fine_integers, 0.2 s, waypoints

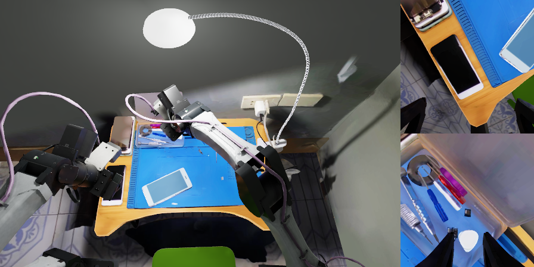R 455 75 73, 38 32 -87, 76 -64 10, 28. L 238 241 140, 23 -11 -97, -42 -91 0, 89. Camera 19 -34 834, 47 2 -88, 3 -100 0
45531,7529,7270,-26311,-12574,-7586,2783,23829,24110,14037,29893,-6627,3919,8858

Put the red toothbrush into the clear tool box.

36605,-6726,8370,-28992,-7416,-6822,3828,23894,24132,14082,29856,-6738,3966,8960
